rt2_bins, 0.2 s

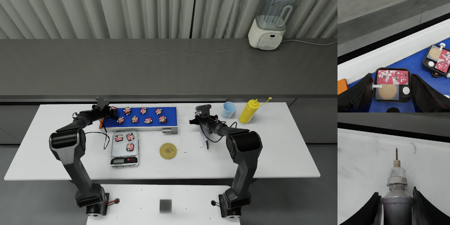R 452 -197 48, 72 16 -68, 21 -98 0, 33. L 472 312 83, 69 -28 -66, -43 -90 -8, 40. Camera -133 -25 933, 57 1 -82, 1 -100 0

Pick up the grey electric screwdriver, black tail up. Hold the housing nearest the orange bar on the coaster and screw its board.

0 124 131 135 145 135 113 234 119 116 135 128 128 123 180
